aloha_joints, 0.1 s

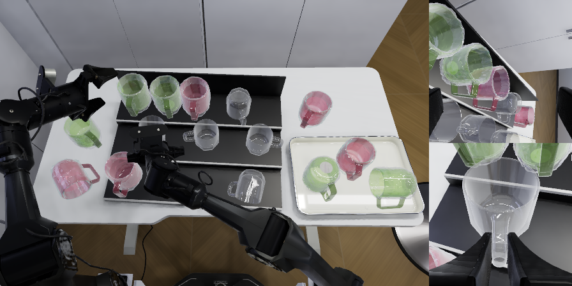R joints 65 132 -128 -35 55 65, 363 185 156, 69 28 -67, 23 -96 -16, 13. L joints 22 90 -91 -57 64 -3, 435 283 318, 73 -48 -48, 19 -53 82, 99. Camera -7 -7 881, 46 3 -89, 2 -100 -2
[0.392, 1.579, -1.584, -0.996, 1.117, -0.060, 1.00, 1.127, 2.296, -2.229, -0.614, 0.968, 1.134, 0.13]

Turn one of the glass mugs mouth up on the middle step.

[0.392, 1.579, -1.584, -0.995, 1.117, -0.062, 1.00, 1.163, 2.368, -2.245, -0.809, 1.012, 1.222, 0.00]
